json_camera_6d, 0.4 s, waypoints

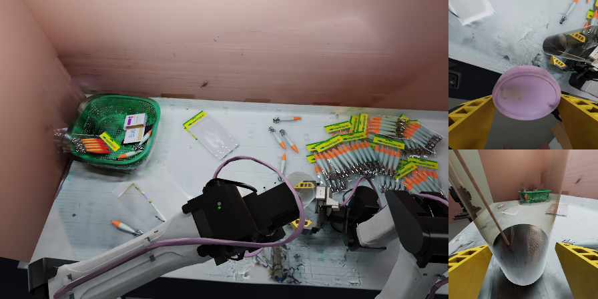R 207 161 774, -96 -18 20, 26 -81 52, 94. L 48 182 545, 18 39 91, 91 -42 0, 87. Camera 804, 0 -50 -86
{"right": {"position": [0.207, 0.161, 0.774], "rotation": [-0.066, -0.551, -0.832, 0.263, -0.814, 0.518], "gripper": 0.094}, "left": {"position": [0.048, 0.182, 0.545], "rotation": [-0.378, -0.823, 0.424, 0.909, -0.417, 0.001], "gripper": 0.087}}

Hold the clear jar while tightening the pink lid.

{"right": {"position": [0.195, 0.158, 0.772], "rotation": [-0.068, -0.521, -0.851, 0.212, -0.841, 0.498], "gripper": 0.094}, "left": {"position": [0.048, 0.182, 0.545], "rotation": [-0.378, -0.823, 0.424, 0.909, -0.417, 0.001], "gripper": 0.070}}
